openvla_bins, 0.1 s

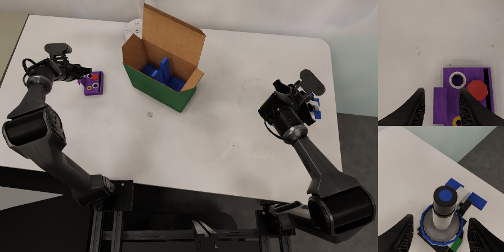R 356 -83 745, 65 -16 75, 53 80 -28, 51. L -439 -211 909, -6 -23 97, 100 -7 4, 31. Camera 878, 0 -34 -94

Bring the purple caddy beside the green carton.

128 128 128 128 128 128 133 128 128 128 128 128 128 78
